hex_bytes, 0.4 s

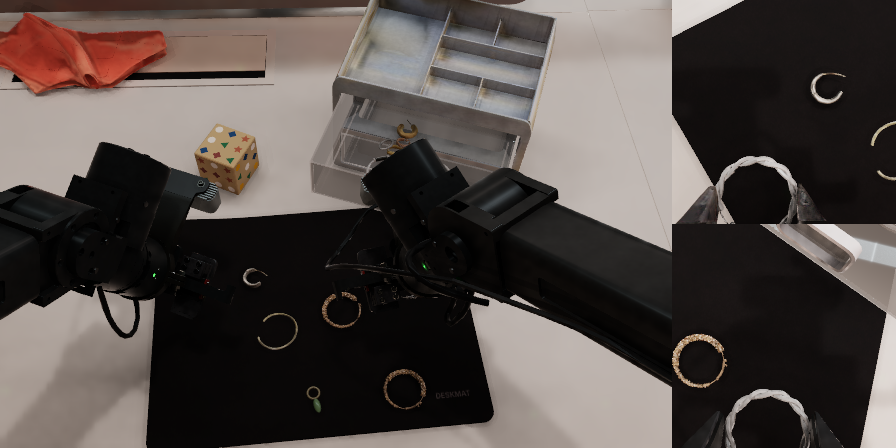R 70 621 359, -11 91 40, 96 0 26, 39. L -171 636 364, 15 91 40, 93 0 -37, 39. Camera 713, 0 83 56, 100 1 0

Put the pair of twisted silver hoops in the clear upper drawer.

9D98AC6747807C891BA068008008008008008009F6
